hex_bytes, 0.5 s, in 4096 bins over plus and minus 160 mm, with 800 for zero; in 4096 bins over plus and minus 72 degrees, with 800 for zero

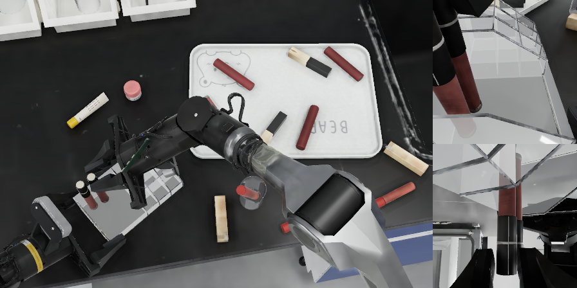R -201 857 328, -83 50 -24, 31 7 -95, 16. L -210 942 281, 68 41 60, 66 -1 -75, 93. Camera 968, 0 91 41, 100 0 0

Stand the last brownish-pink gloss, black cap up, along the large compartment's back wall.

77A7EE6F1800800800C1D80080080080080080027F
